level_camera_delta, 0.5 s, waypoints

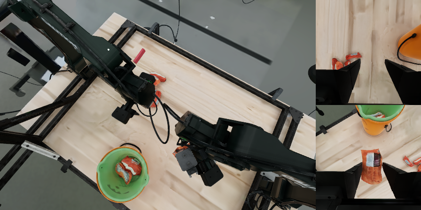R 92 517 -2, -29 95 -11, -44 -3 90, 48. L -57 542 158, 27 95 -18, -52 -1 -85, 55. Camera 703, 0 96 29, 100 0 0

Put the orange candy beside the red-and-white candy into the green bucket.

R337501435496566515457 L535570656490494491501
